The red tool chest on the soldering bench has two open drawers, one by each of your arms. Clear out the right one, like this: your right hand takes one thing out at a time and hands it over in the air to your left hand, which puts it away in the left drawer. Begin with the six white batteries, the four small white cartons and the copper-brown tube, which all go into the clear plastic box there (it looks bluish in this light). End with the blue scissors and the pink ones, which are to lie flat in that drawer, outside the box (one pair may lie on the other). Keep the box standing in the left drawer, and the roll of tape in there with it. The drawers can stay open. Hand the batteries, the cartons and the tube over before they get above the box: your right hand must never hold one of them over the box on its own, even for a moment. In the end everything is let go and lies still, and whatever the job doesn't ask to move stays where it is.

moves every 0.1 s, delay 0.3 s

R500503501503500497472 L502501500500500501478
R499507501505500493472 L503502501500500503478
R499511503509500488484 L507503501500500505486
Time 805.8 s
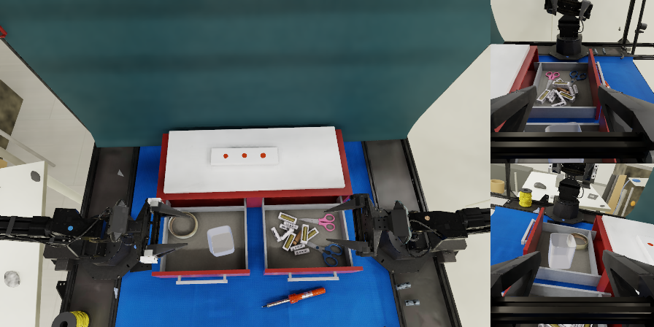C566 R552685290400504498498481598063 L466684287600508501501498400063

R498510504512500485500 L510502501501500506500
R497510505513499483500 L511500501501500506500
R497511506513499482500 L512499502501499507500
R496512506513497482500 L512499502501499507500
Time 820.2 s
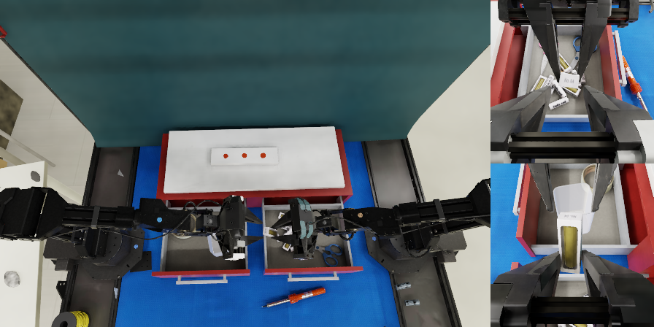C566 R518703289418557499498500600019 L512695289585553502502500400032

L506502499
L506502499
L506503499
L506503499
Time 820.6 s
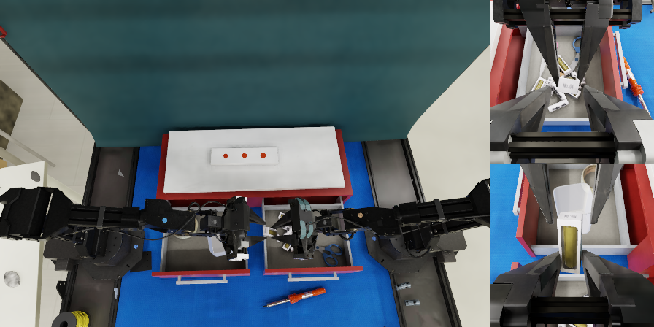C566 R518703289418557499498500600019 L514697289585553502502500400032

L504501499
L502499499
hold
hold
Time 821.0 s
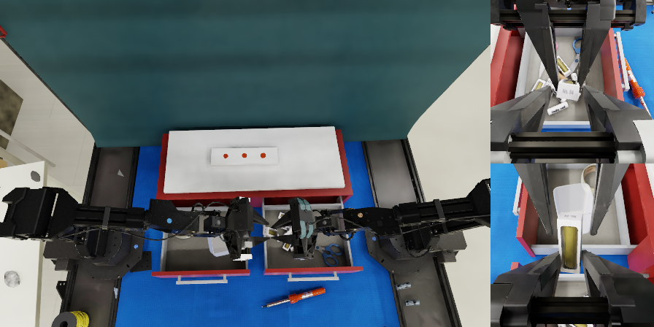C566 R518703289418557499498500600019 L516698289585553502502500400032

hold
hold
hold
hold
hold
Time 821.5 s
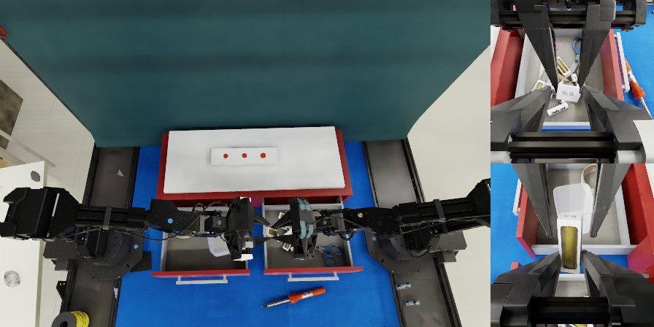C566 R518703289418557499498500600019 L517698289585553502502500400032

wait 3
L500500500500500500476
L500500500500500500476
L500500500500500500487
L500499500500500500491
L500499500500500500491
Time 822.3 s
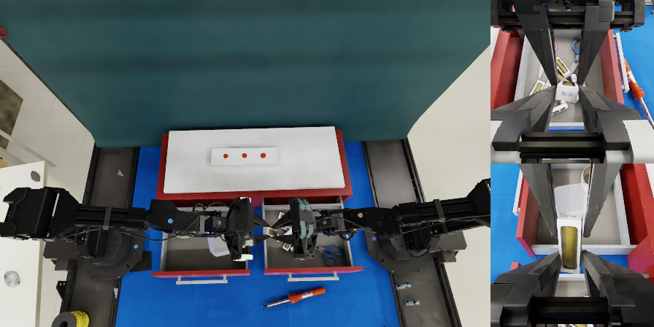C566 R518703289418557499498500600019 L517698289585553502502500400020

L500499500500500500491
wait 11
R500501500500500500518
R500500500500500500518
R500499499500500500513
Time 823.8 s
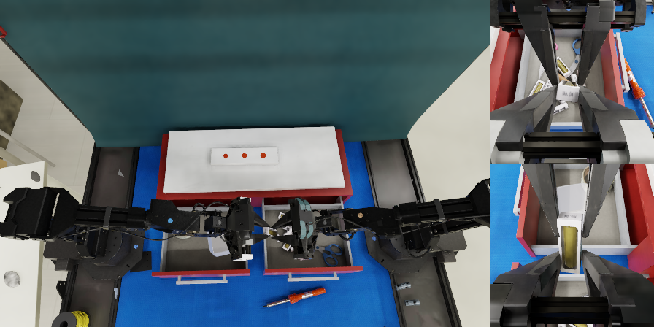C566 R518703289418557499498500600019 L517698289585553502502500400018

hold
hold
hold
hold
